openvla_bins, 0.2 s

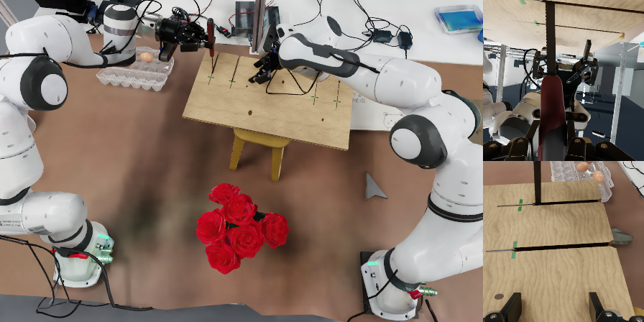R 45 -324 1206, -64 18 75, 26 -86 43, 71. L -105 -402 1112, 97 25 1, 21 -82 54, 30. Camera 1196, 2 -44 -90

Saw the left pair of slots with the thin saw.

128 128 128 128 128 128 203 129 124 131 128 128 128 0
